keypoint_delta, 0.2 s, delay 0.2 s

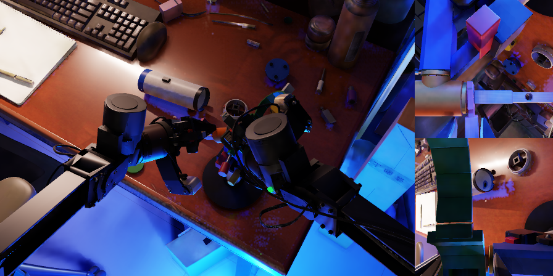R 33 677 376, -34 60 73, 59 74 -33, 38. L -22 696 401, 76 45 46, -63 70 35, 20. Camera 879, -3 88 48, 100 3 0

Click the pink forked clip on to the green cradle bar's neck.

R501497497488484507514515493 L496497498485513510510486496
